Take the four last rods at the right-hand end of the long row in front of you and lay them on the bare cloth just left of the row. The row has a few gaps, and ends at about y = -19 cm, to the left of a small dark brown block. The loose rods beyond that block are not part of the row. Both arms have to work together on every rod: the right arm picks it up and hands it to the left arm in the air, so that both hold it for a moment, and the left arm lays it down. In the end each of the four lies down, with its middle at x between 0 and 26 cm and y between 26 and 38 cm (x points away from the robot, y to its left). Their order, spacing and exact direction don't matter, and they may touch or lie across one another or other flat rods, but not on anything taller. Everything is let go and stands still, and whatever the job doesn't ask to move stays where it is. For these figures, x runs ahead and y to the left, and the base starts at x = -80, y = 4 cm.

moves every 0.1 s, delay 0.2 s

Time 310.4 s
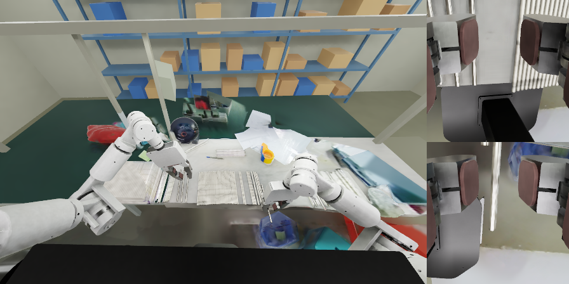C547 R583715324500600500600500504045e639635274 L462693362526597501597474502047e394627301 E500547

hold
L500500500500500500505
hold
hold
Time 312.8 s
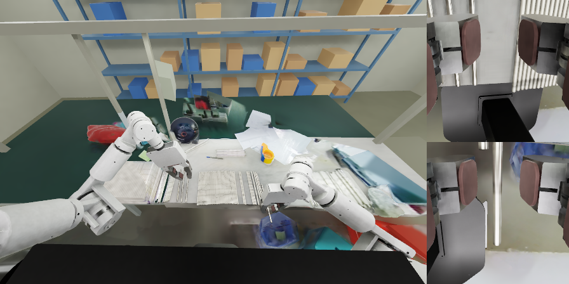C547 R582722324500600500600500498046e637638269 L462693362526597501597474502044e394627301 E500547

R499504499
R500504500
R500503500 L500500500500500500505
R501503499
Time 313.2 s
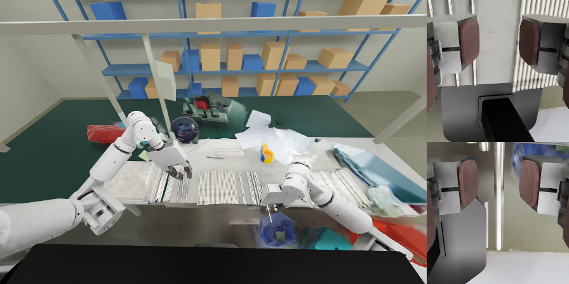C547 R582724324500600499600500498046e635640268 L462693362526597501597474502045e394627301 E500547

R501502500
R500502500e494504495 L500499500500500500507
Re493505494
R499501499
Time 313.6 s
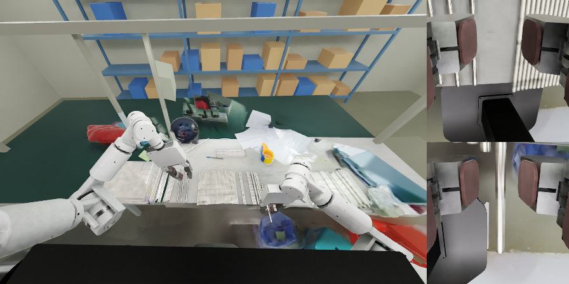C547 R582725325500600500600500498045e635640268 L462693362526597501597474502048e394627301 E500547

R500501501 L500500500500500500507
R500501502
R500500502
L500500500500500500505
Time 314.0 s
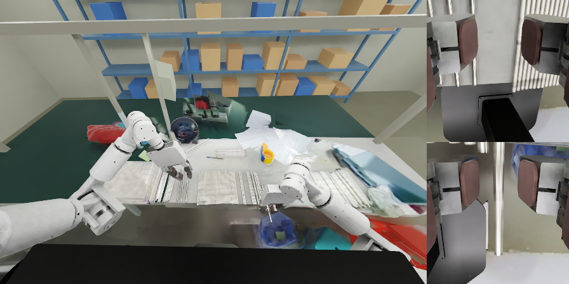C547 R582726325500600499600500498045e633641267 L462693362526597501597474502045e394627301 E500547

R500500502
R500500502e494503497
R500500502e493503497
R499500502 L500500500500500500506
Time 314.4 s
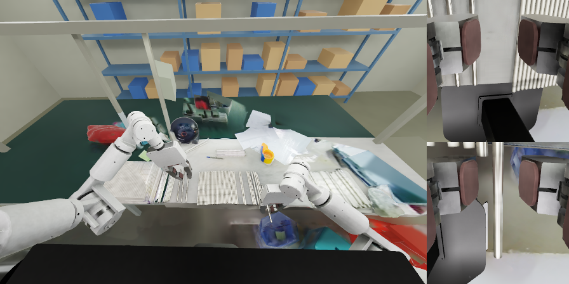C547 R582726325500600499600500498045e633641267 L462693362526597501597474502043e394627301 E500547

hold
hold
L500500500500500500506
hold
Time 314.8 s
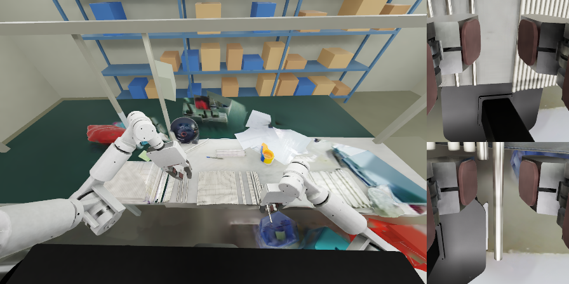C547 R582726326500600499600500498046e631642266 L462693362526597501597474502046e394627301 E500547

hold
L500499500500500500508
hold
hold
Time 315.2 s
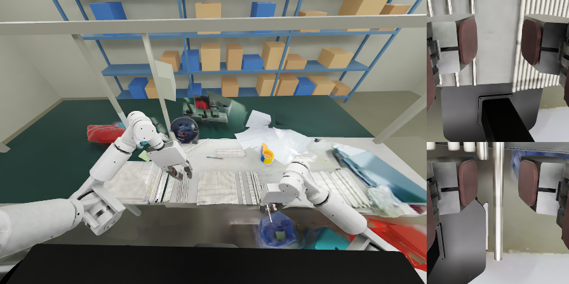C547 R582726326500600499600500498046e631642266 L462693362526597501597474502048e394627301 E500547

L500500500500500500508
R500500501
R500500502
R500500500 L500500500500500500507
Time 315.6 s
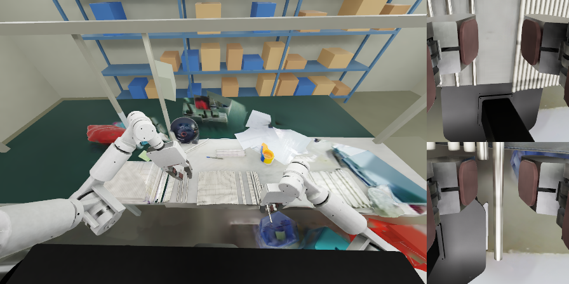C547 R582726326500600499600500498046e631642266 L462693362526597501597474502048e394627301 E500547

R500500500
R500500500
L500499500500500500506
hold
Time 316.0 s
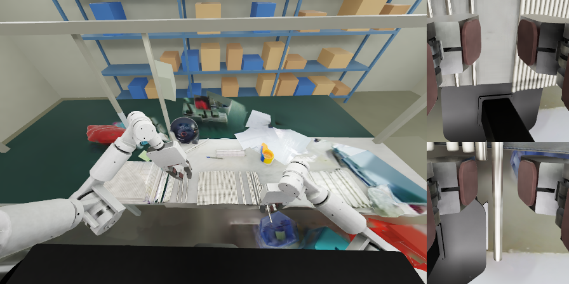C547 R582726326500600499600500497046e631642267 L462693362526597501597474502046e394627301 E500547

hold
R500499500500500500493 L500500500500500500505
R500499500500500500493
R500500500500500500496
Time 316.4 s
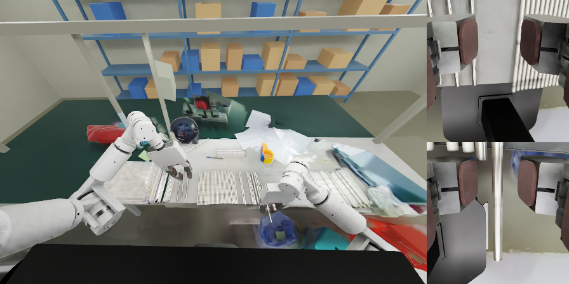C547 R582726326500600499600500497040e631642267 L462693362526597501597474502048e394627301 E500547

R500500500500500500493
R500499500500500500505
R500500500
Re495503496
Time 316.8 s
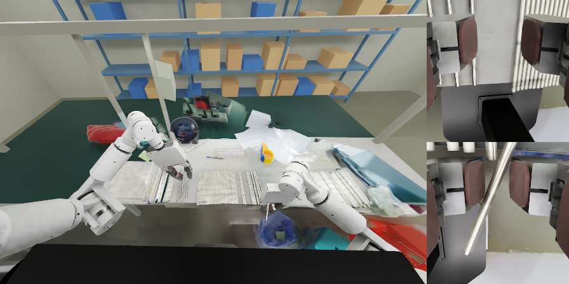C547 R582726326500600499600500498032e631642267 L462693362526597501597474502046e394627301 E500547

R500499500e494503496
R499500500500500500492
R500500500500500500492
L500500500500500500506
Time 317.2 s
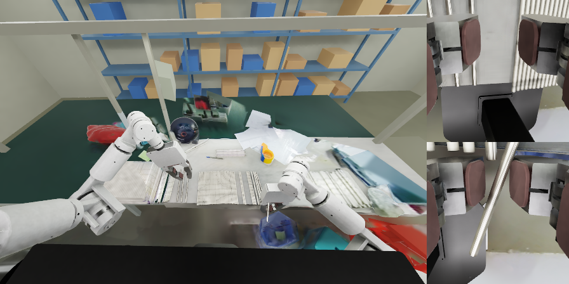C547 R582726326500600499600500497027e630642266 L462693362526597501597474502043e394627301 E500547

hold
R500500500500500500493
R500500500500500500494 L500500500500500500508
R500500500500500500509e495503495
